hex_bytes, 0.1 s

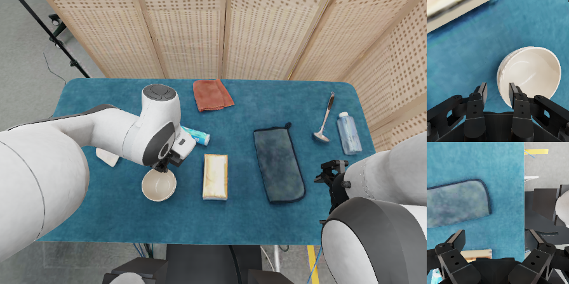R 253 465 41, 1 100 -4, -7 -3 -100, 85. L -157 662 180, -13 96 -23, -49 -27 -83, 32. Camera 763, 0 93 37, 100 0 0

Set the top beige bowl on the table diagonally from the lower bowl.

8008008008008008000038037FF829800800800A02
